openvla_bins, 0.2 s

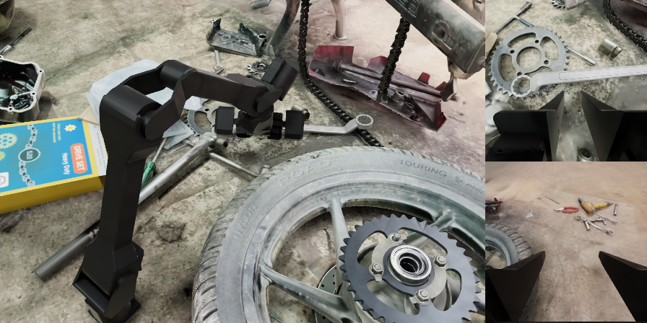R 621 218 369, 46 3 89, 79 45 -43, 86. L 40 -70 974, 6 14 99, 100 7 -7, 24. Camera 695, -1 -70 -71

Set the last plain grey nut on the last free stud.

128 128 128 128 128 128 255 130 129 137 126 119 118 71
